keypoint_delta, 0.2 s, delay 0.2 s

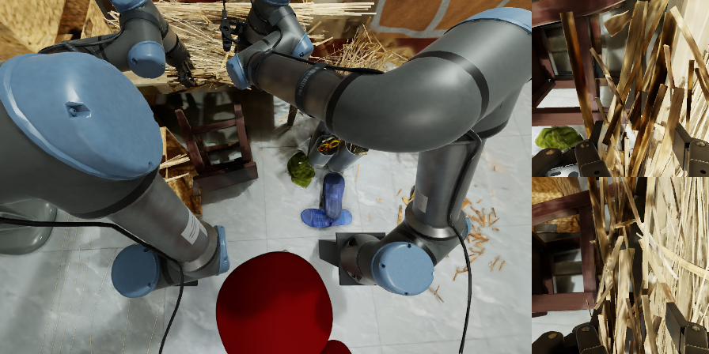R -103 677 550, -43 90 0, -13 -6 99, 55. L -247 674 526, 16 98 9, -17 -7 98, 57. Camera 1183, 1 97 24, 100 -1 0

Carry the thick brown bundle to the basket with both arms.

R482502484497498540507502461 L482501482505502462493497541
